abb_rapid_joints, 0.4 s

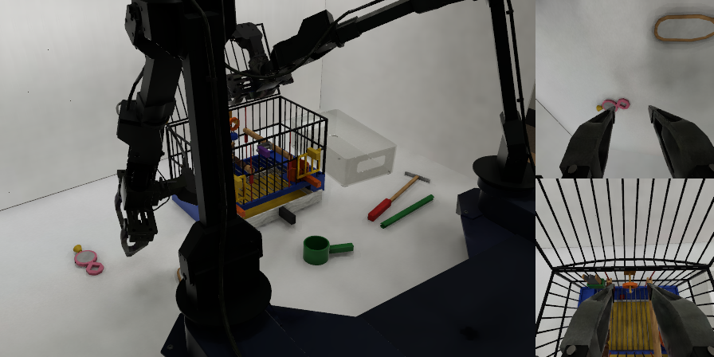R joints 40 18 9 121 -36 -99, 472 -14 226, 77 2 -64, 3 -100 0, 45. L joints -1 4 51 28 19 77, 319 315 85, 31 13 -94, -93 26 -27, 46. Camera -485 553 668, 72 -48 -50, -56 -83 0
T_ROB_R: MoveAbsJ [40.4,18.4,8.9,121.3,-35.7,-99.1], vmax, fine, tool0;
T_ROB_R: g_MoveTo 44.6;
T_ROB_L: MoveAbsJ [-1.5,4.3,51.1,27.8,18.7,76.6], vmax, fine, tool0;
T_ROB_L: g_MoveTo 46.3;

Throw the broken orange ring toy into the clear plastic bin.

T_ROB_R: MoveAbsJ [40.5,19.5,9.5,121.2,-36.1,-98.5], vmax, fine, tool0;
T_ROB_R: g_MoveTo 45.5;
T_ROB_L: MoveAbsJ [3.0,4.5,52.3,31.7,12.7,95.2], vmax, fine, tool0;
T_ROB_L: g_MoveTo 45.9;
